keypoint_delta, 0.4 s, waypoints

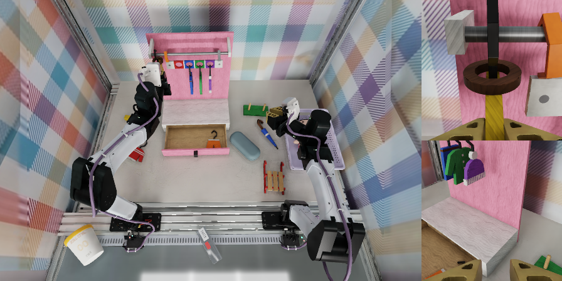R 213 653 488, -64 18 75, 76 0 65, 16. L -201 596 637, -1 -1 100, 100 -2 1, 10. Camera 954, 0 87 50, 100 1 0

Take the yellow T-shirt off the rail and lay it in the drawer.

R500500500503500503497500497 L501493497490497501510496501
